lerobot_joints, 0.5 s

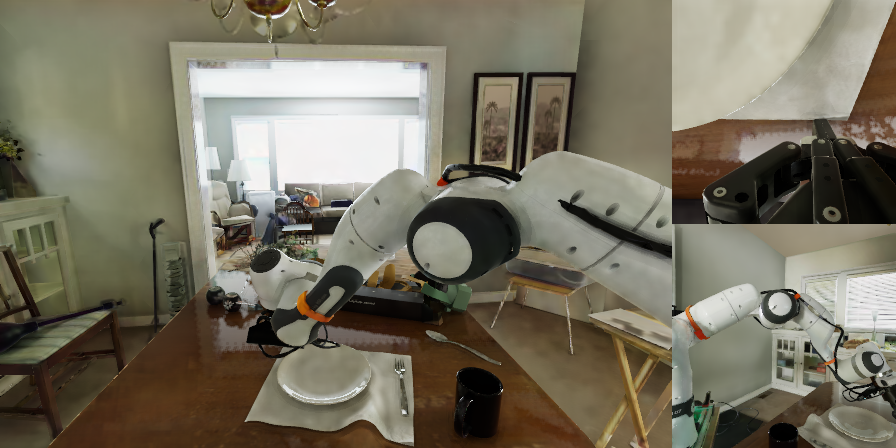R joints 4 59 -11 -72 -31 144 84, 808 -119 15, 26 -45 -85, 87 49 1, 0. Camera 197 445 514, 61 -77 -20, -78 -62 -1
{"j1.pos": 4.0, "j2.pos": 59.5, "j3.pos": -10.9, "j4.pos": -71.6, "j5.pos": -31.1, "j6.pos": 144.4, "j7.pos": 83.9, "grip.pos": 0}

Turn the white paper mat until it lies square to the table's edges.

{"j1.pos": 5.7, "j2.pos": 56.5, "j3.pos": -10.0, "j4.pos": -78.6, "j5.pos": -32.2, "j6.pos": 147.9, "j7.pos": 83.4, "grip.pos": 0}
